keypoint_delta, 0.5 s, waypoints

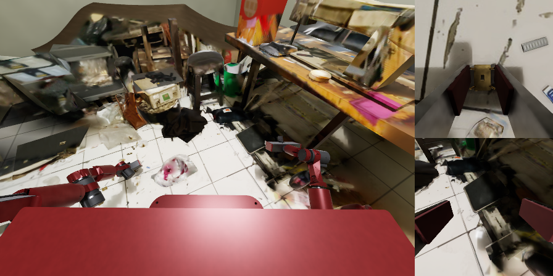R 429 730 528, 1 69 73, 100 0 -1, 92. L -572 1033 480, -20 92 32, 83 -1 56, 30. Base. Camera 1050, 0 79 61, 100 -1 0

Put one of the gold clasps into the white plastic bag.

R500500500500500500500500500 L497500498486500492511500508
